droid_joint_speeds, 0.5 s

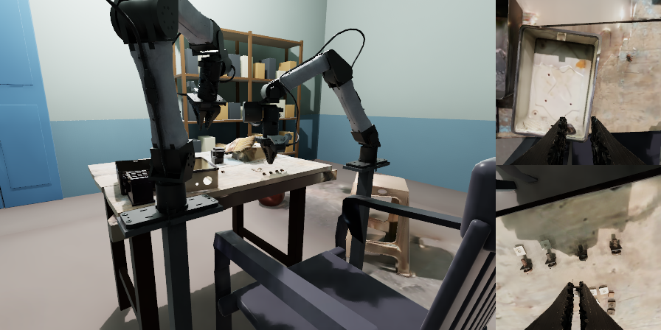R joints 65 122 94 -62 1 -102, 174 -36 46, 1 -2 -100, 23 97 -2, 8. L joints -53 77 70 -69 -16 -47, 203 215 185, 36 -1 -93, -6 -100 -1, 22. Camera -519 575 245, 78 -58 -23, -59 -81 0

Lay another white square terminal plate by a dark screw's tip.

[0.10, -0.02, -0.07, 0.05, -0.01, -0.18, 1.00, 0.00, 0.00, 0.00, 0.00, 0.00, 0.00, 0.78]
